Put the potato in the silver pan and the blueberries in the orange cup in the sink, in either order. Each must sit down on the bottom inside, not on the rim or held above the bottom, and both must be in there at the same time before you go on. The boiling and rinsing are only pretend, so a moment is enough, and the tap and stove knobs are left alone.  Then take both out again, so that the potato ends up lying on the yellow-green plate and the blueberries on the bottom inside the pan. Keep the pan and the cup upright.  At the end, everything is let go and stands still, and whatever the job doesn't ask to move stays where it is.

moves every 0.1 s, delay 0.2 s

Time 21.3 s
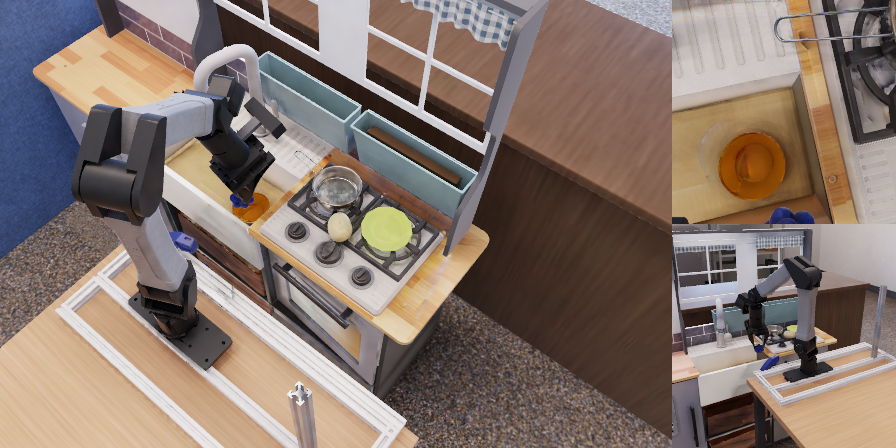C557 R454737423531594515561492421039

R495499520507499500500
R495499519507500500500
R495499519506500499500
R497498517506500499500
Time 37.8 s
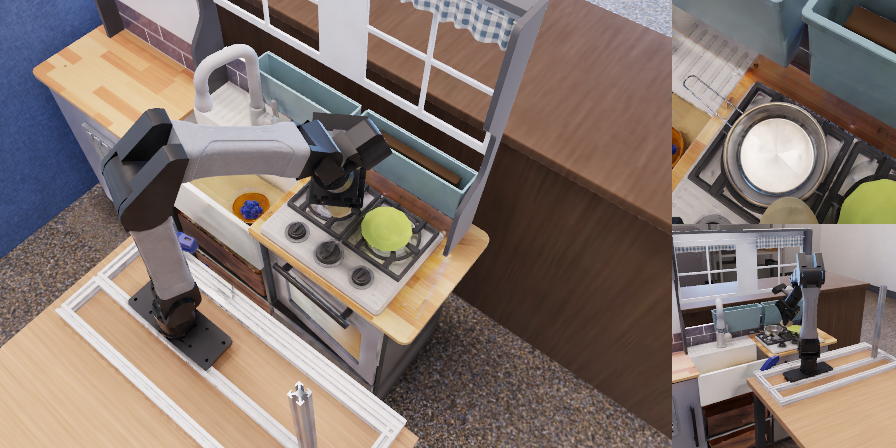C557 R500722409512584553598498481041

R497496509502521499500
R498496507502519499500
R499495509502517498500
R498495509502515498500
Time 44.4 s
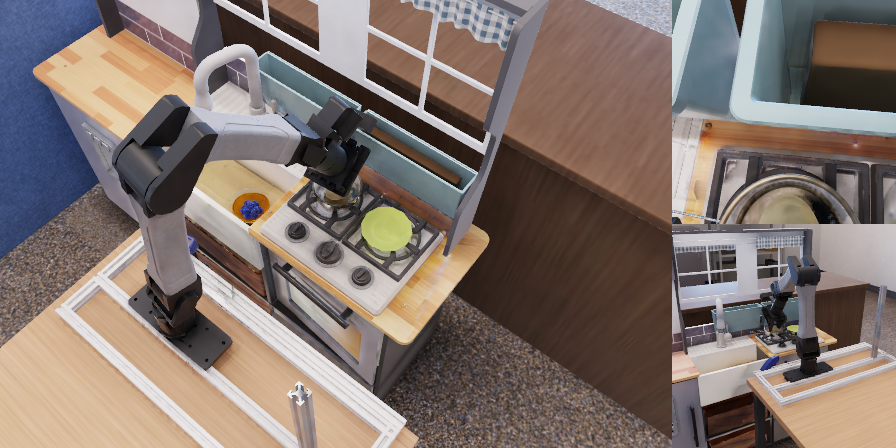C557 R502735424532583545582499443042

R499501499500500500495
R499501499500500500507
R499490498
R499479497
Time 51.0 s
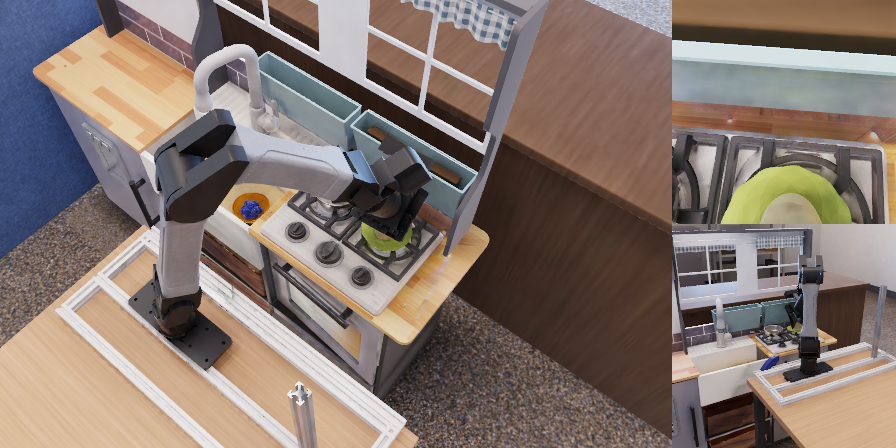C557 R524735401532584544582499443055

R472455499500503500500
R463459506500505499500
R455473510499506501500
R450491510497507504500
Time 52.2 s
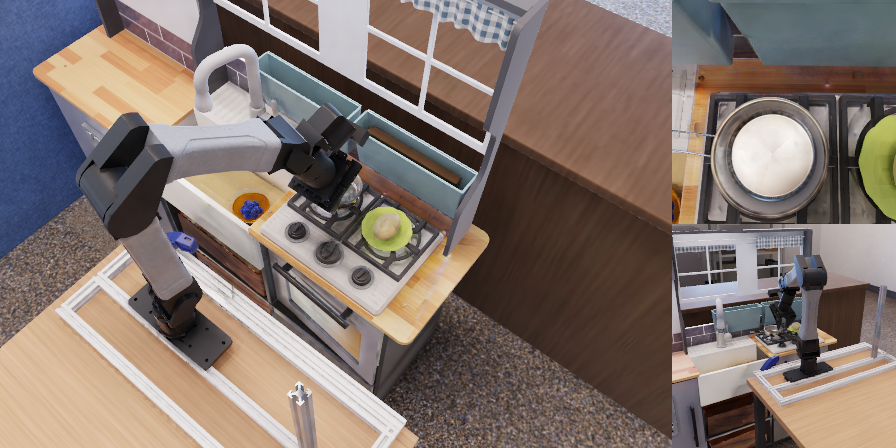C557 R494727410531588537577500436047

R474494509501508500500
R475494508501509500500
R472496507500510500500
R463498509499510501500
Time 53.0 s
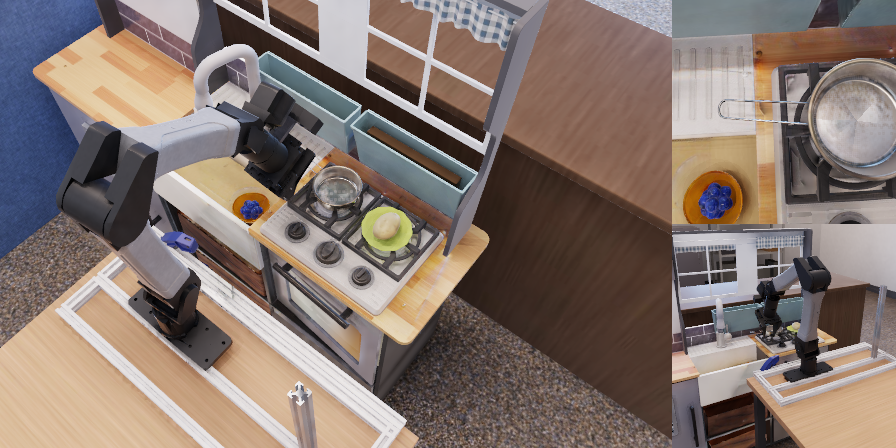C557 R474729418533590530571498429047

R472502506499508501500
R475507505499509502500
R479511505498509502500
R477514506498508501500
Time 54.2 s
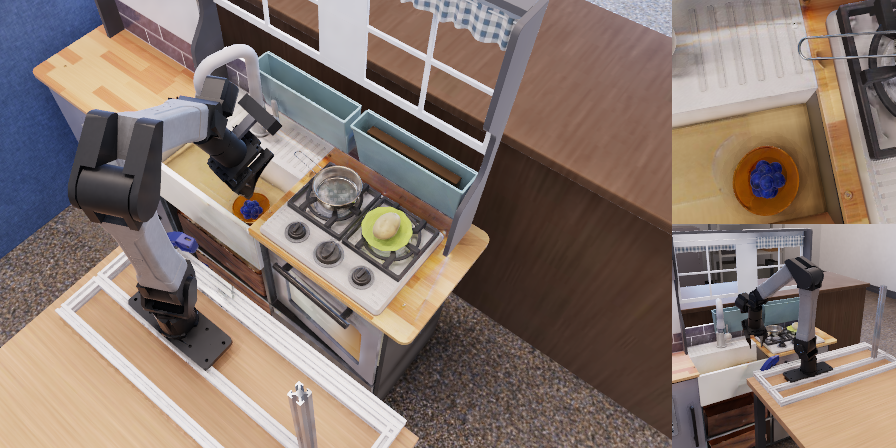C557 R454738426534591522563495423047

R497501509503502499500
R496502509503501499500
R498501506
R499499504
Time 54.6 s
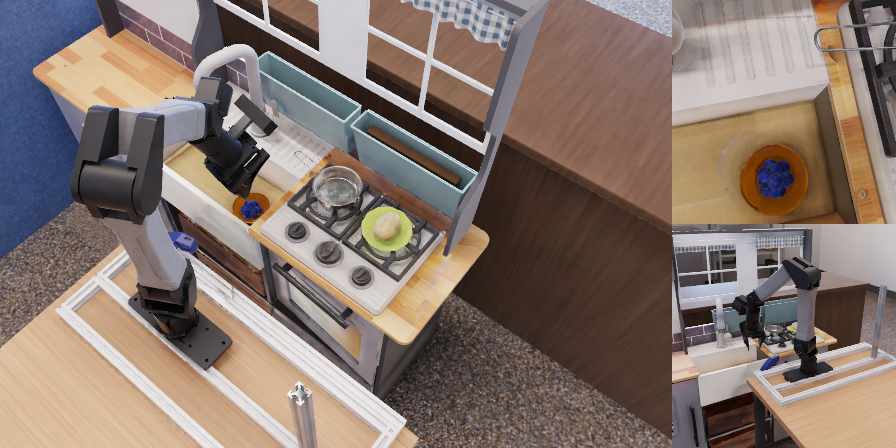C557 R452739427535591523563495422047

R501498503
R501497503
R501497503
R501497503
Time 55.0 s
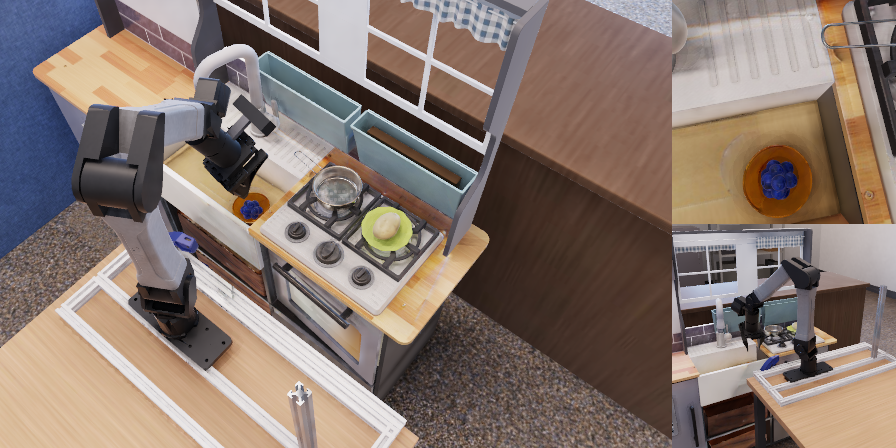C557 R452740428535591523563496422047

R501497503
R501497502
R501498502
R501498502
R501498502
R501498501
R500498501
R500498501
R500498501
R500498501
R500498501
R500498501
R500498501
R500498501
R500498501
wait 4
R502514504500499501500
R504528508501497501500
R504533508501497502500
R503543505499495502500
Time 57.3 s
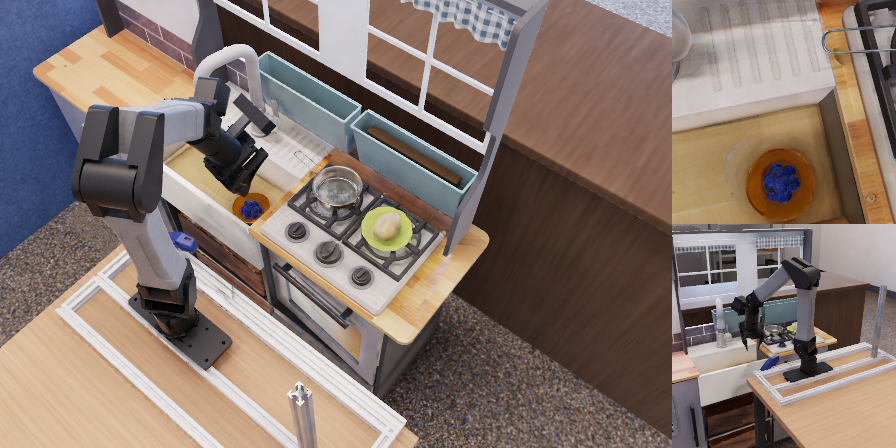C557 R452740430536590526562498422047

R503544502498495503500
R502542504499494502500
R501533503500495502500
R500528502500495502500
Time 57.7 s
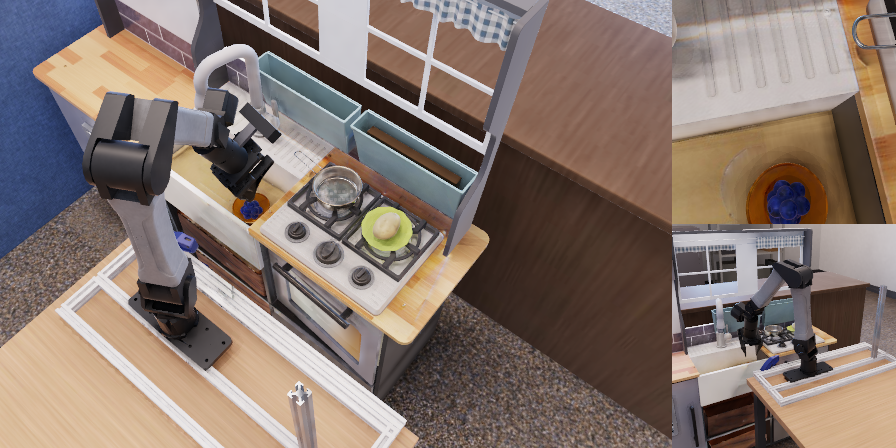C557 R454751432534590526564498423047

R500525501500496502500
R500525499499497502500
R499525495497497502500
R499523493497497502500
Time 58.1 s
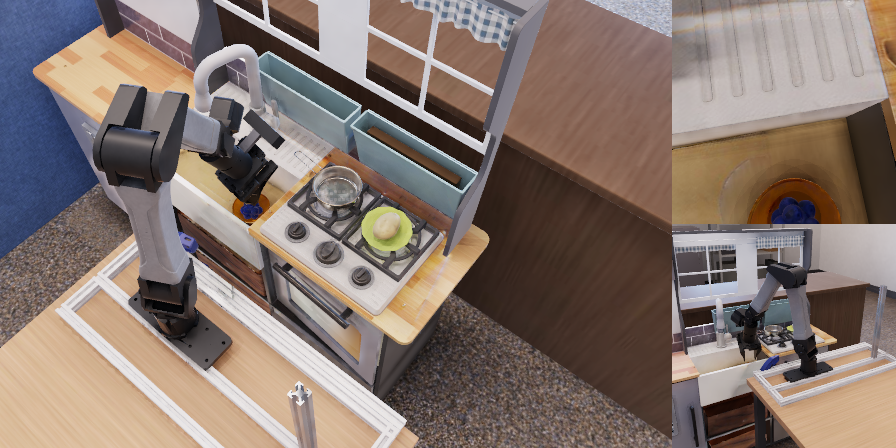C557 R455756435534589529565500424047

R498519492497497502500
R498519492497497502500
R498520491496497502500
R498522491496497502500
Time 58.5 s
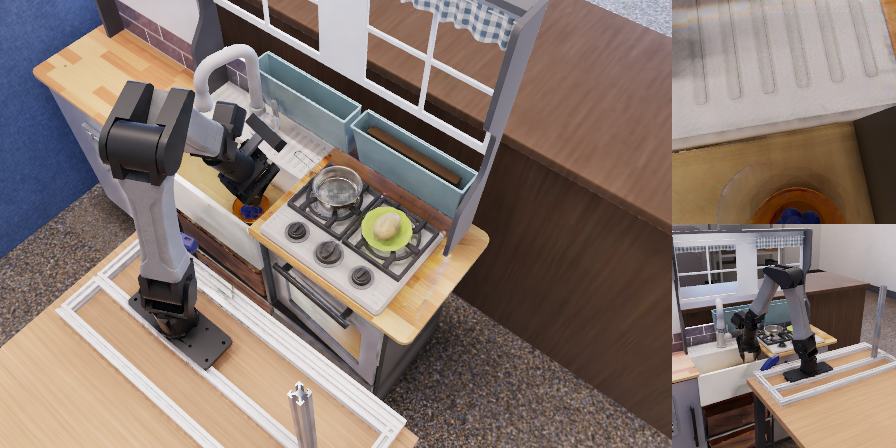C557 R455759436534589530565501424047

R498521489496498502500
R498518489496498502500
R497515489496498502500
R497514489496498502500
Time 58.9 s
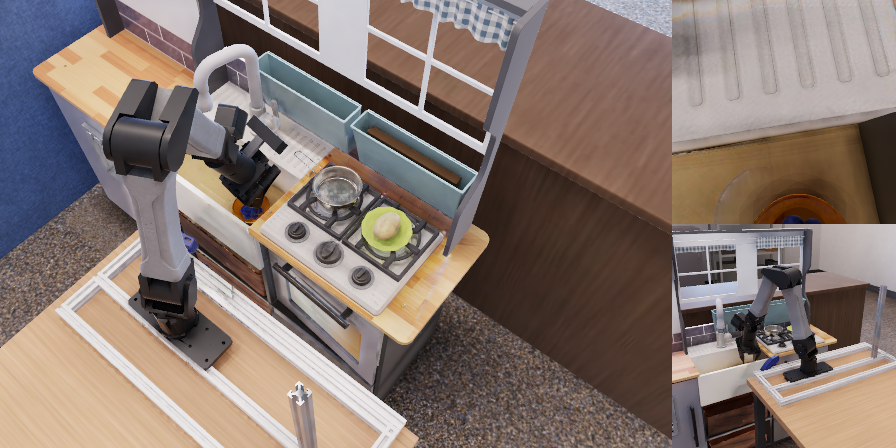C557 R456761436534589530566501425047

R497514489496498502500
R497514488495498502500
R497512489496498502500
R497507492497498502500
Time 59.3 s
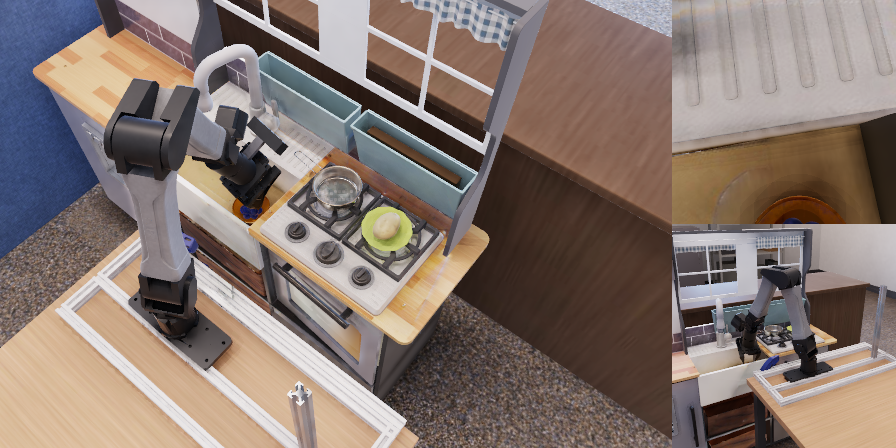C557 R455763435533590529566500425047

R499502497
hold
hold
hold
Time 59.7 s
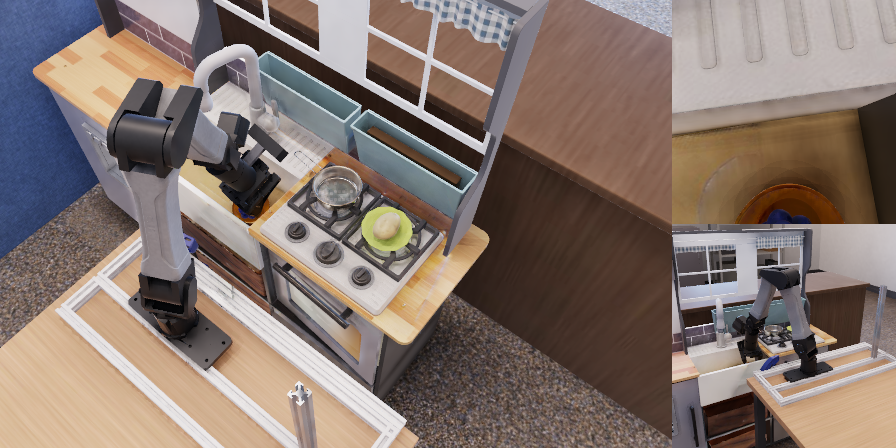C557 R455765433531591527567499426047

hold
R500500501500501500495
R500500502500501500495
R500500501500501500493
R500499501500501499493
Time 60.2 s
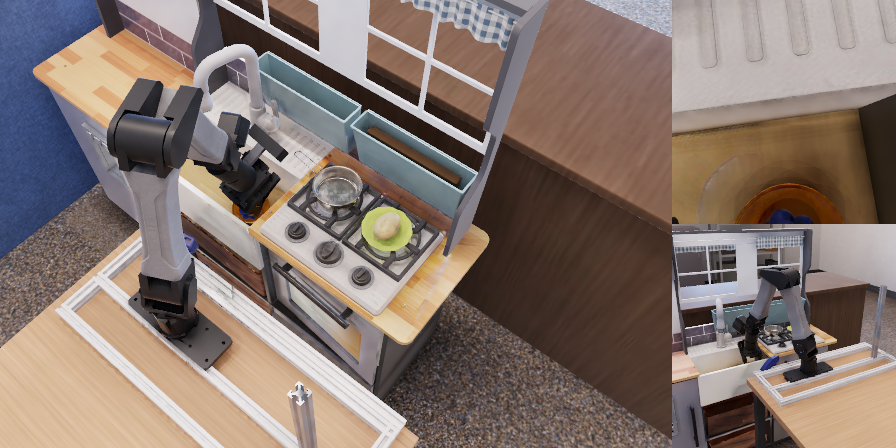C557 R455765433531591527567499426041

R500499501501501499495
R500499501500500499493
R501499501500501499495
R502499501500501499495
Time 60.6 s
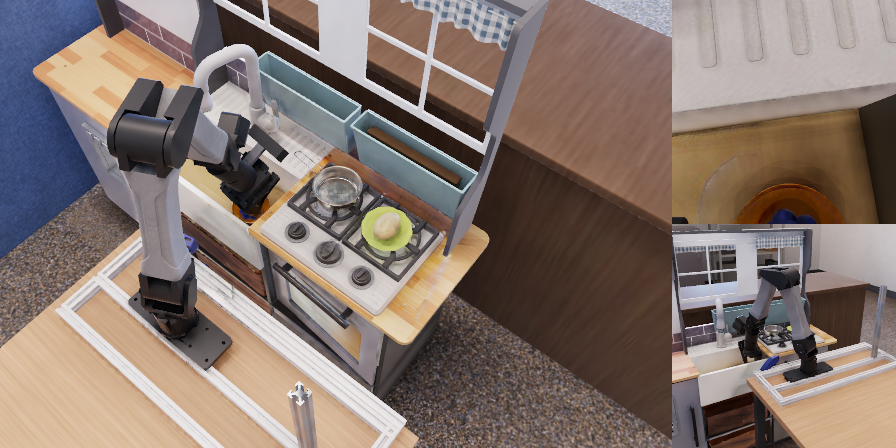C557 R455765433531591527567499426039

R502499501500501499507
hold
hold
hold
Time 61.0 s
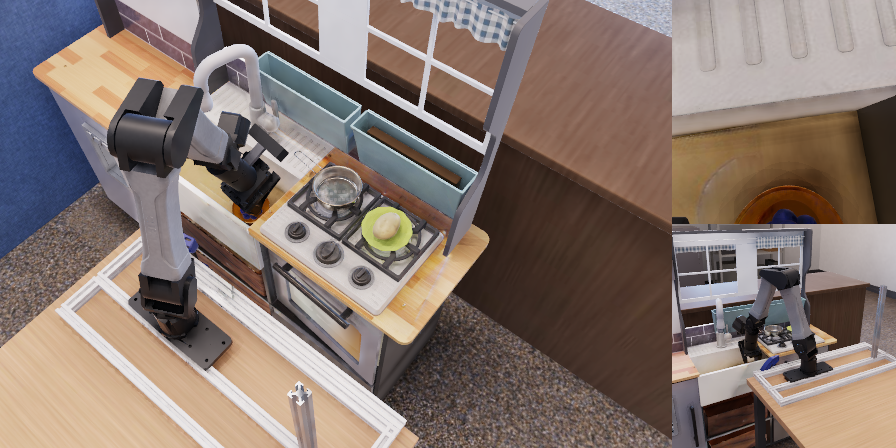C557 R455764433532591527567499426039

hold
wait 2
R499490499
R499479499
R500459499
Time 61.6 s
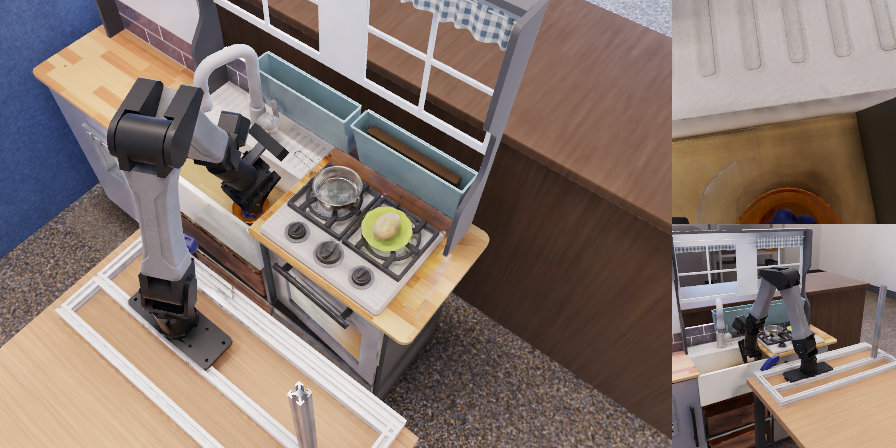C557 R455764433532591527567499425039

R500441501
R503430500
R505430494501499500500
R511439478498497500500
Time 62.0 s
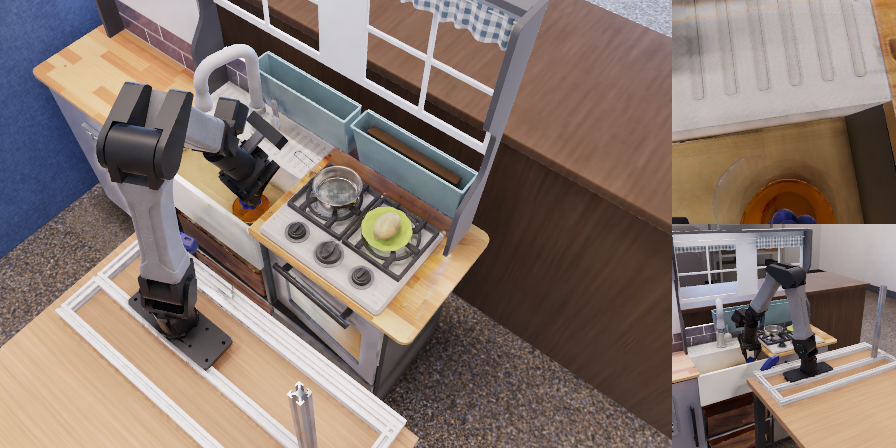C557 R456750436533590529567500425039

R517447465496496500500
R524461460496494500500
R527472464496492500500
R526479471498490500500
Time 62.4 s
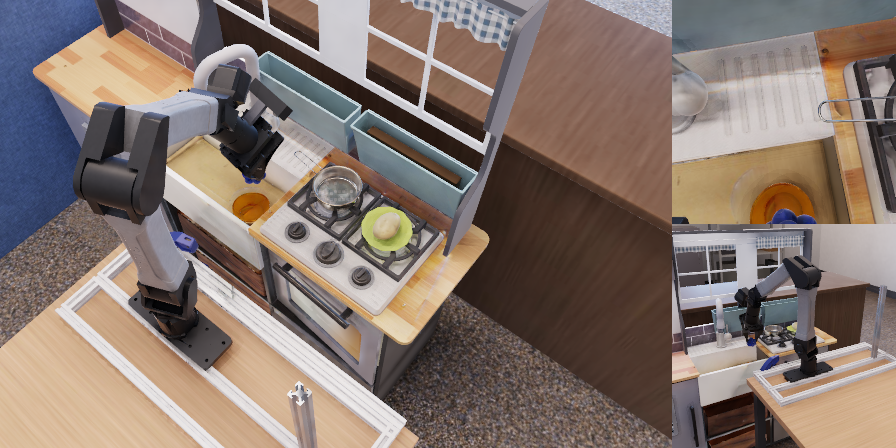C557 R463731431535588532565501424039

R528483477499489500500
R531483483501488499500
R533483487503488498500
R534482492504488498500
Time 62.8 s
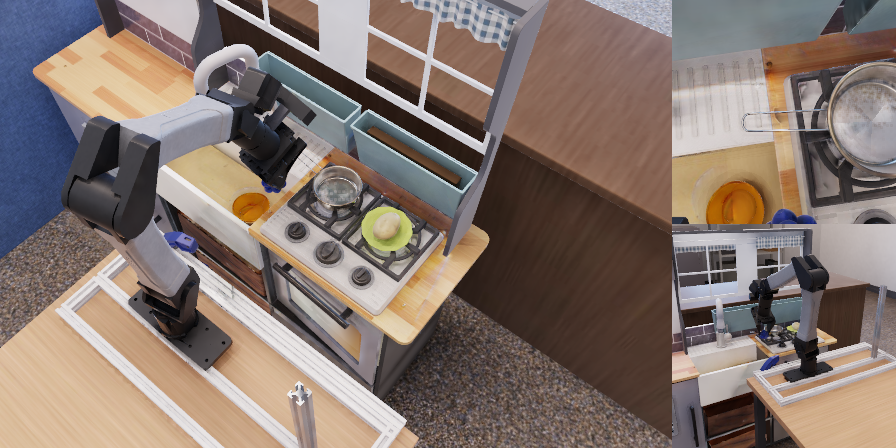C557 R474727422534589529567499426039

R531483496504488498500
R527484500504489498500
R521489501502490499500
R510495501501491500500
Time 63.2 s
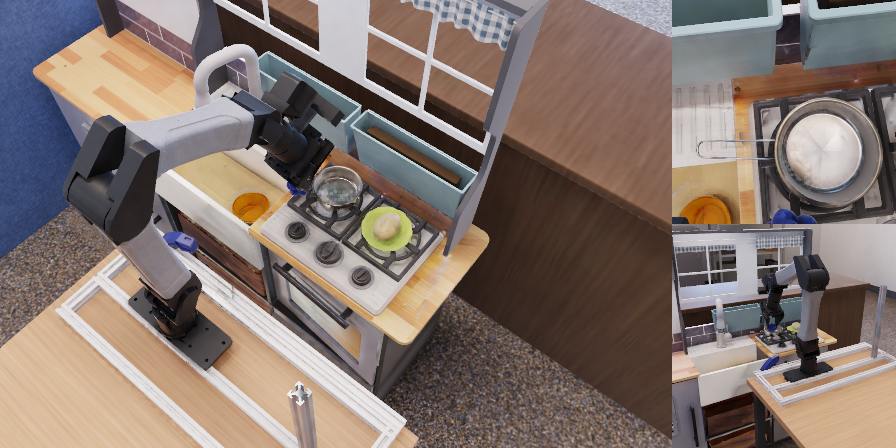C557 R487721419535587534570500428039

R507496501500492500500
R506496501501493500500
R509495501501494500500
R509495501501495500500
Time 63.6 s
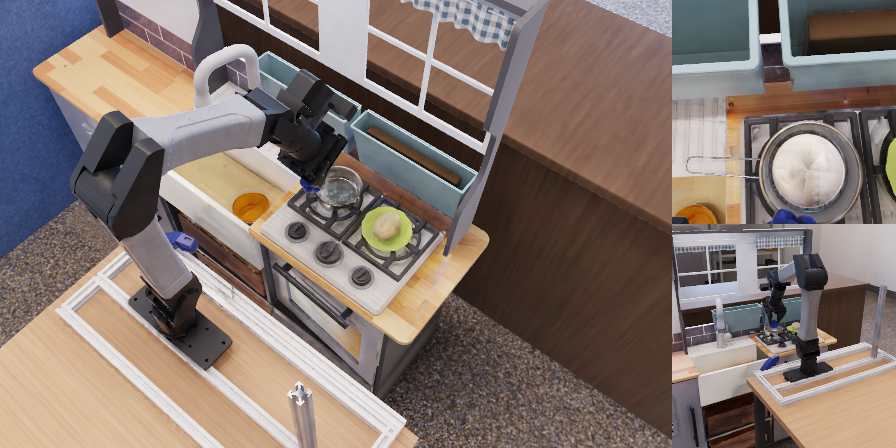C557 R491720419534587536573500432039

R508495502501495500500
R506496502501495500500
R506496501501495500500
R505497500501496500500
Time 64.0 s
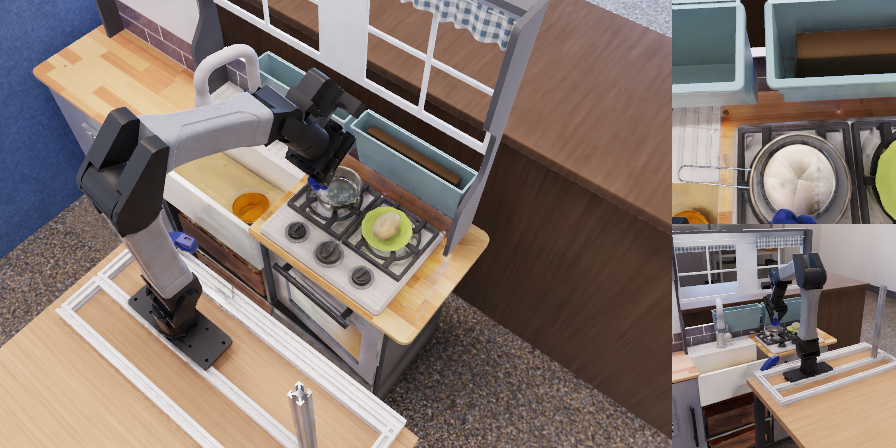C557 R494719419534586537574500433039

R503497501501496501500
R500498501501496501500
R499498502500496501500
R498499501500497501500
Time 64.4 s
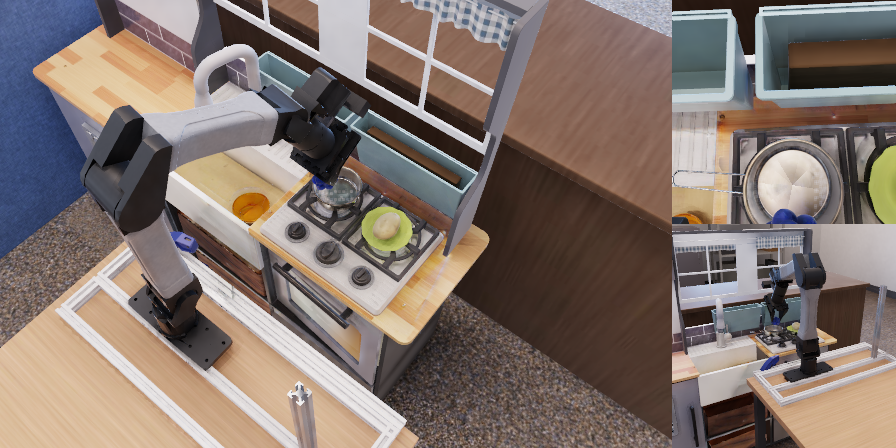C557 R496718419534586538575500433039

R499499501500497500500
hold
hold
hold
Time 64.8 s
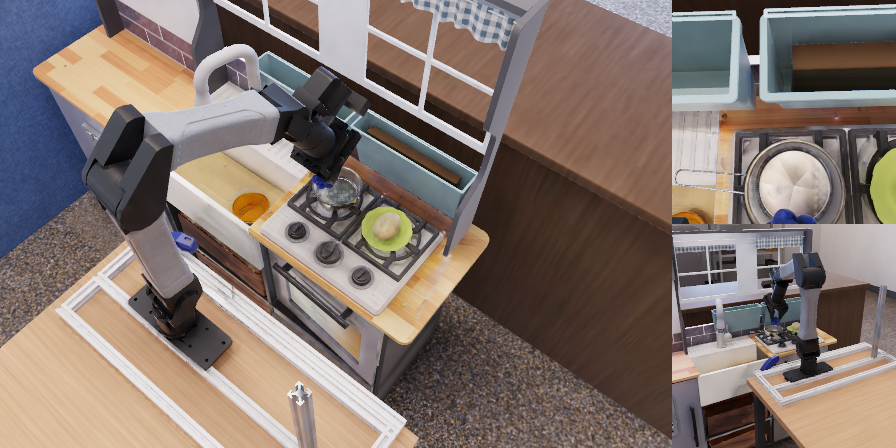C557 R496718419533586538576500435039

hold
hold
R506510504498500501500
R512519507497500502500
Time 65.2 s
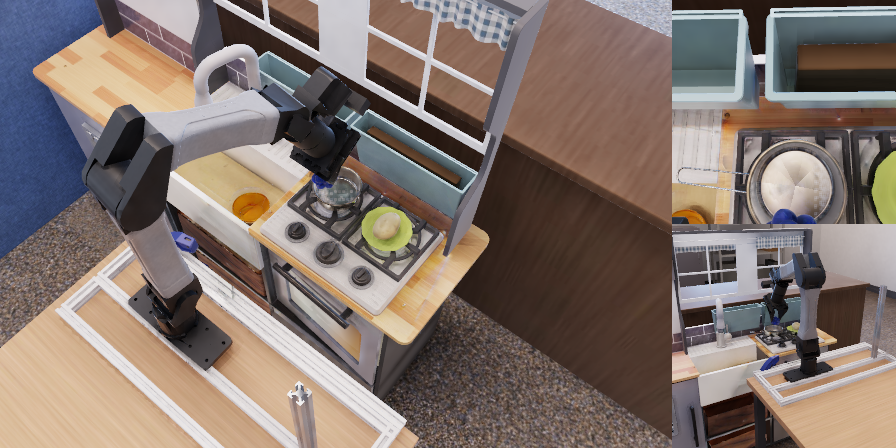C557 R496718419532586539577500436039

R513519507497500502500
R512520507
R511515508500500498500
R512513510501500497500
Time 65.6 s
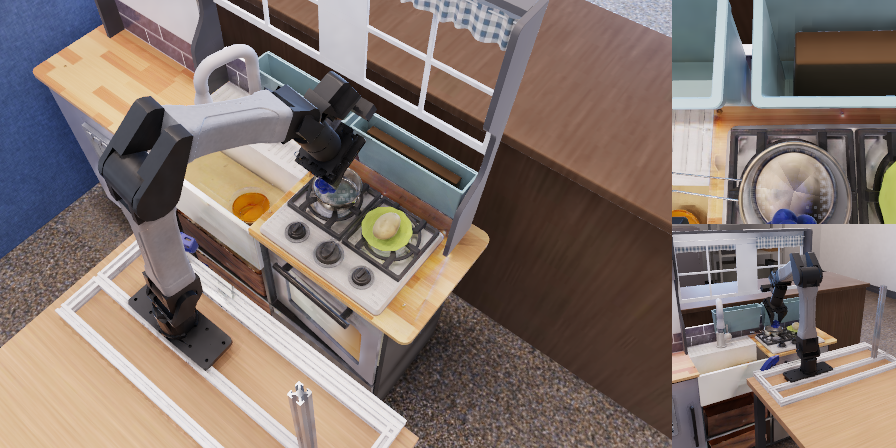C557 R497725420528590534577501436039

R510512509501500497500
R508511508501500497500
R507510507501500497500
R506512505501501497500
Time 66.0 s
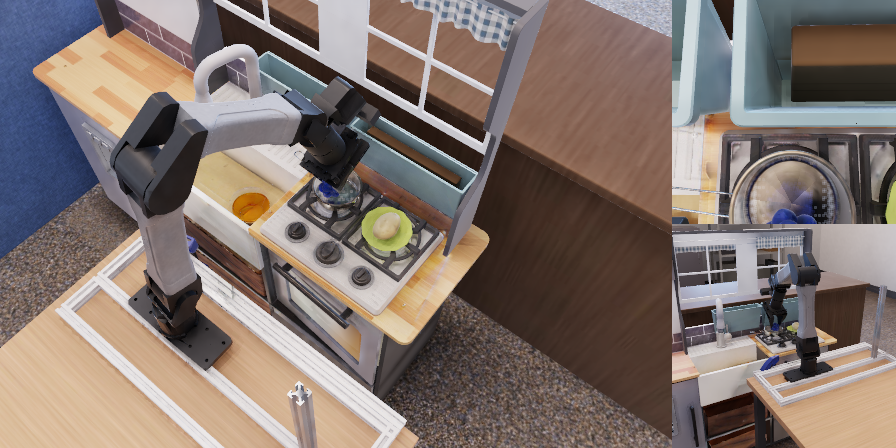C557 R499728422528590534577501436039

R505513503
R504514502
R503515501
R502515501
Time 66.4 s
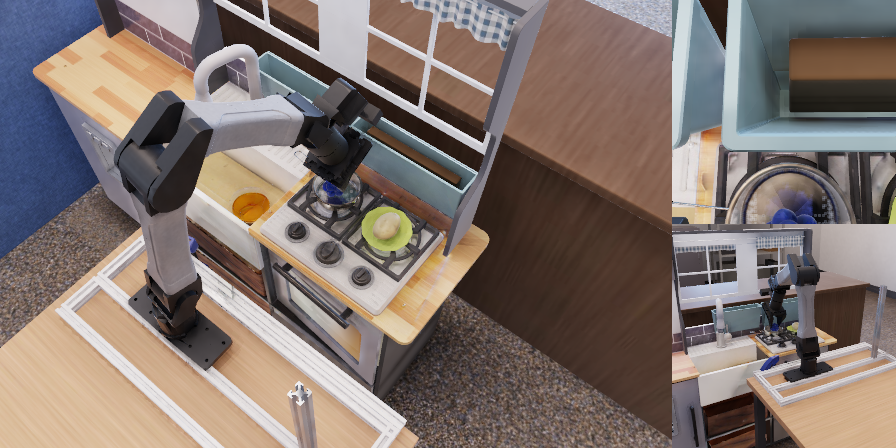C557 R501729423529589536577500436039

R501513500
R501510500
R501509499
R501508499
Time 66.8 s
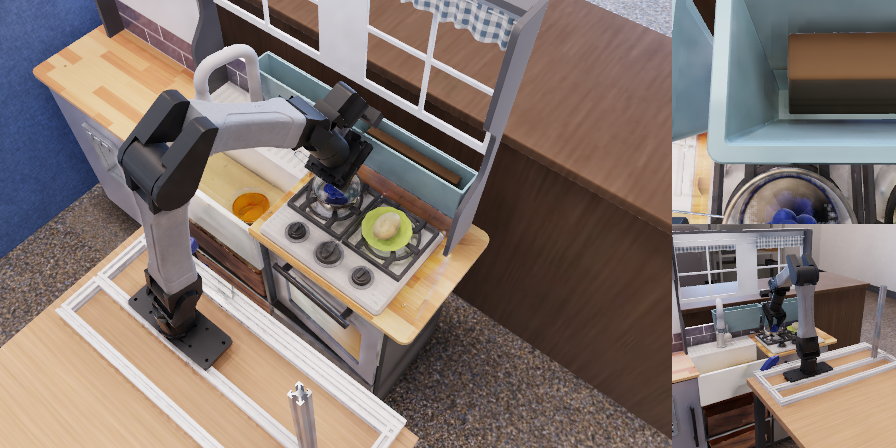C557 R501731423530589536577500436039

R500508499
R500509498
R500508498
R500505499
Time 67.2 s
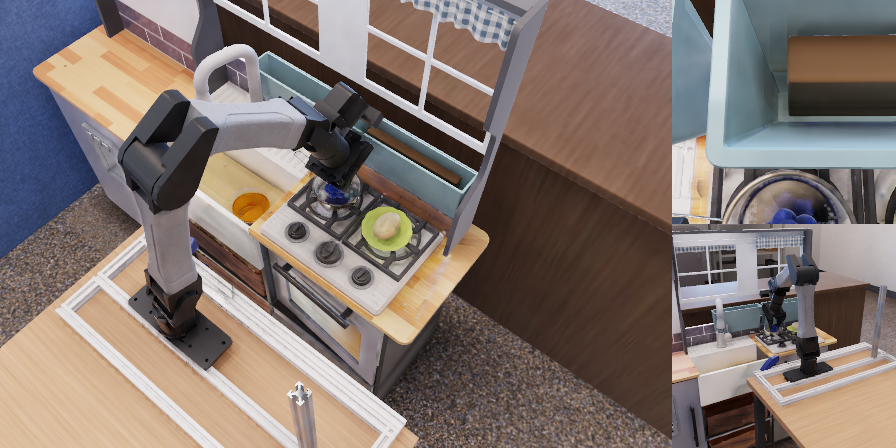C557 R501732423530588536577500436039

hold
R501499501
hold
hold
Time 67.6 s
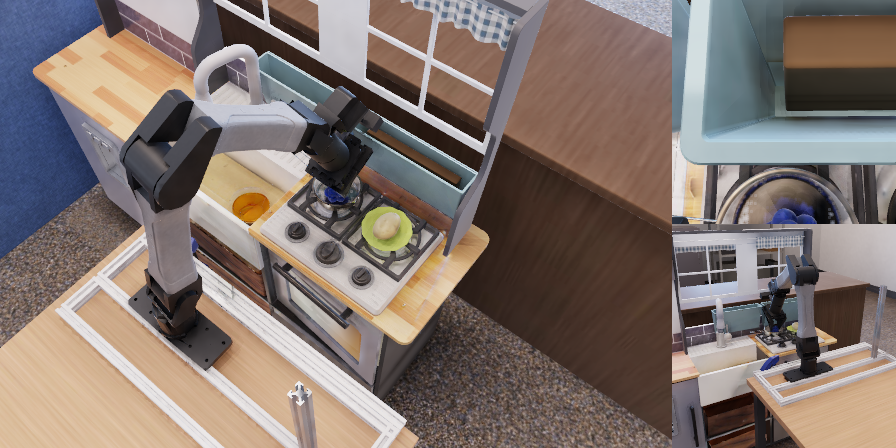C557 R501734423531589535577499436039

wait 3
R499499500500500500514
R499499500500500500513
R498490498500500500508
R497481497
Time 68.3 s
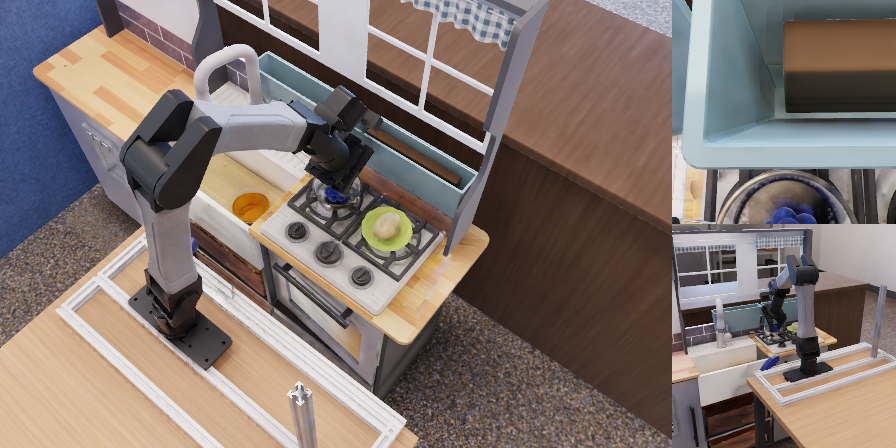C557 R501734423531588535577499436054

R493464491
R491447488
R488435484
R485433479
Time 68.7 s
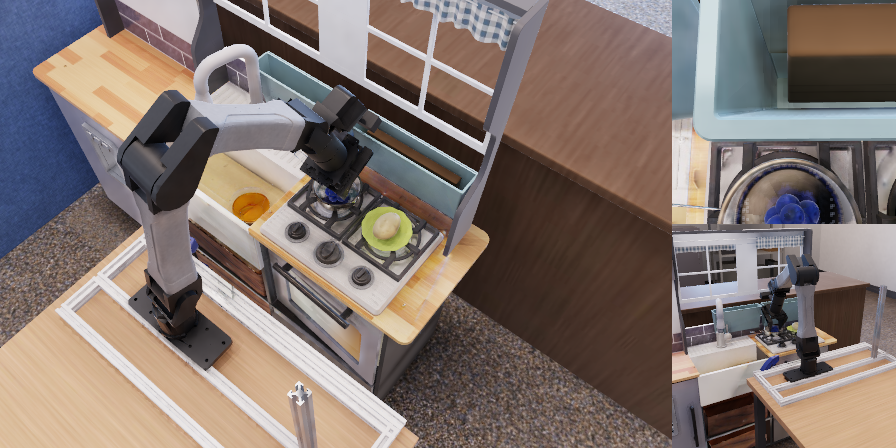C557 R499729421529590534577500436052

R482447475500499500522
R481460475498499502522
R485474479497499503512
R489481484497499503500
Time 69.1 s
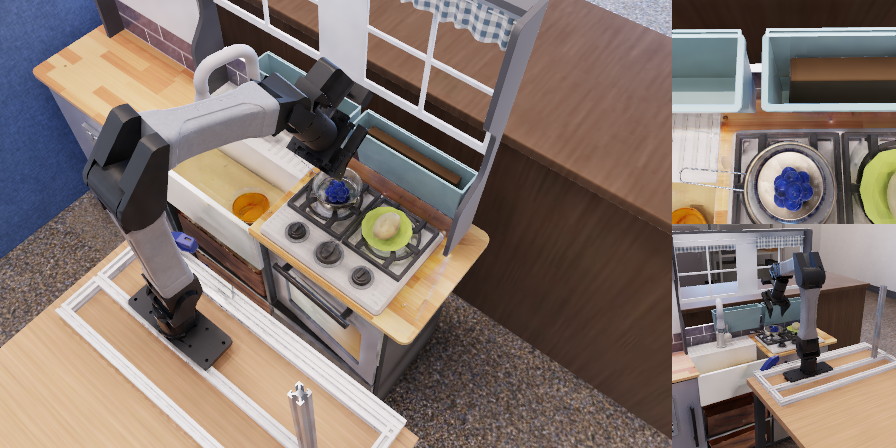C557 R496711417533587537576499435076

R493486489
R496487493
R499487495
R500486497
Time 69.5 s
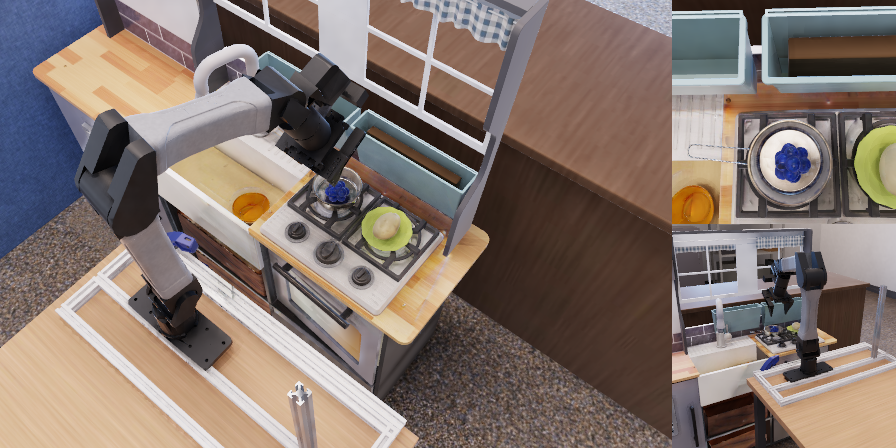C557 R493710414530589534576499435074

R501486498502498498500
R502486498502498498500
R502487499502499498500
R500492500
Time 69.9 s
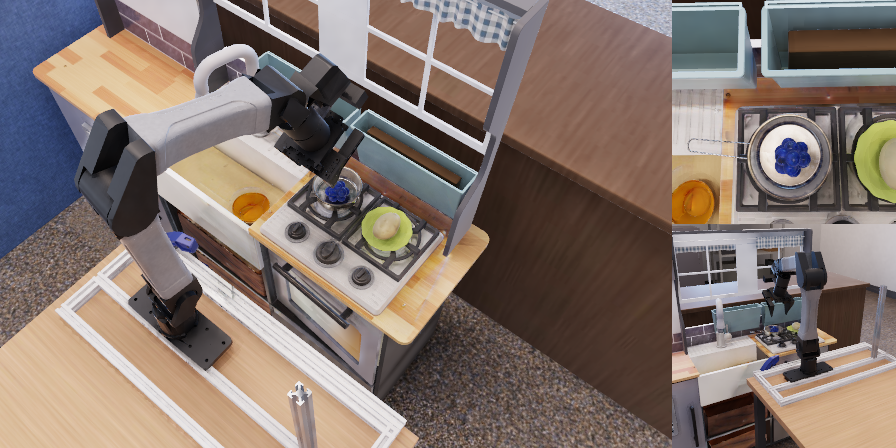C557 R493709413530589534576499435074

R498498500
R498502499
R499503500
R499502500
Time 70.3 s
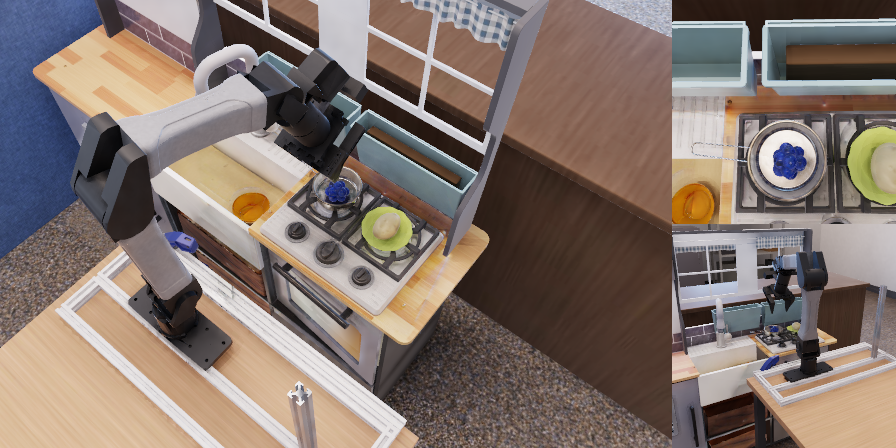C557 R493706413531588535577499436074

R500502500
R500502500
R500502500
R500502500
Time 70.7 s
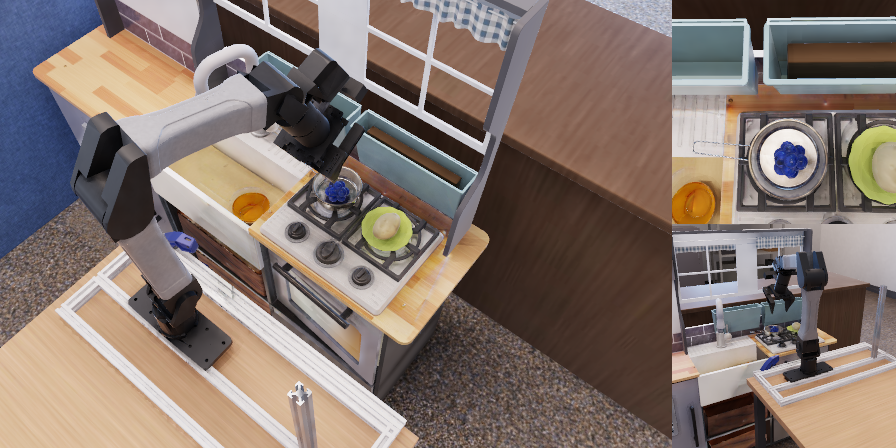C557 R493706413531588535577499436074

R500502500
hold
R500502500
hold
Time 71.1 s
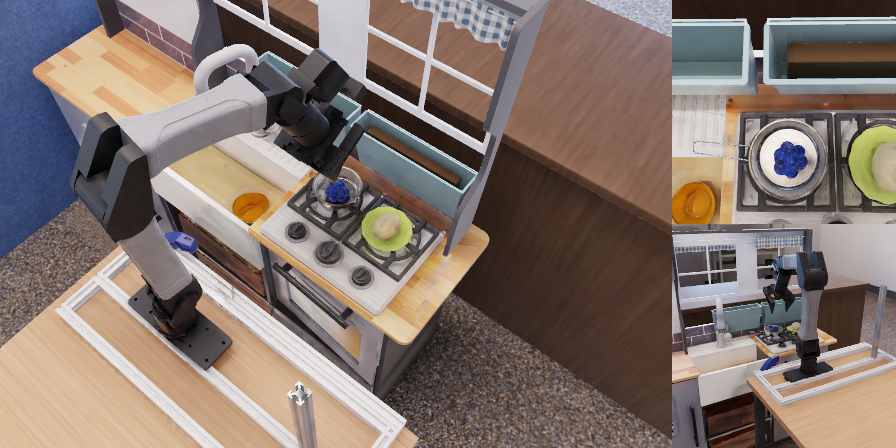C557 R493706413531588535577499436074

hold
hold
hold
hold
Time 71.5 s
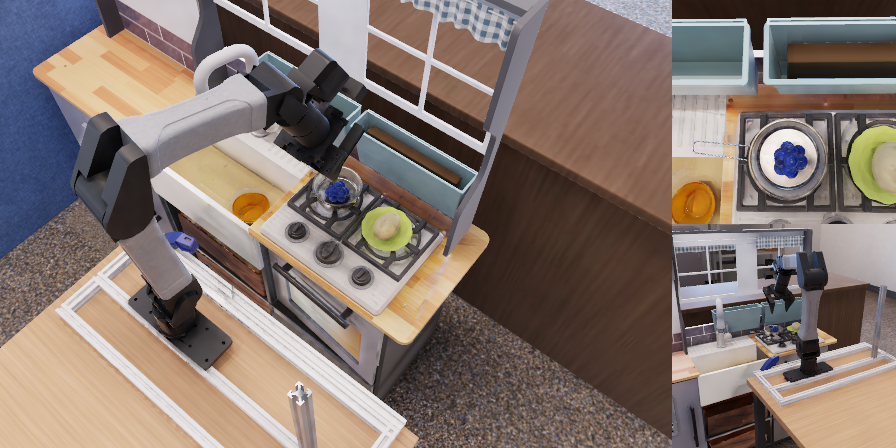C557 R493706413531588535577499436074

hold
hold
hold
hold
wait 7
done
